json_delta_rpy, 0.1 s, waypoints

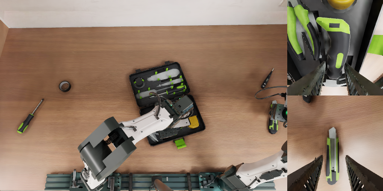R 268 -519 27, 25 -10 -96, -27 -96 3, 56. L 212 -24 35, 1 -1 -100, -96 -27 -1, 43. Camera 38 45 886, 35 2 -93, 0 -100 -2

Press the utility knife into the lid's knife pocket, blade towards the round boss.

{"right": {"position": {"x": -1.5, "y": 4.0, "z": -12.6}, "rotation": {"roll": 1.3, "pitch": 1.4, "yaw": 0.0}, "grip": 0.60}, "left": {"position": {"x": -2.1, "y": 2.1, "z": -11.4}, "rotation": {"roll": 1.3, "pitch": 1.0, "yaw": -0.5}, "grip": 0.00}}
